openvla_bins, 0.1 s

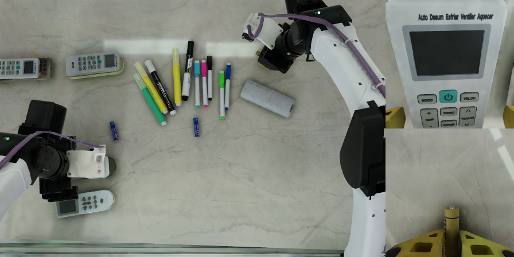R 174 -169 882, -28 4 96, 49 -85 18, 10. L -265 92 812, 1 22 98, 11 97 -22, 74. Camera 847, -1 -20 -98

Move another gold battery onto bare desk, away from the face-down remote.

127 135 121 124 130 130 16 128 126 121 130 128 128 203
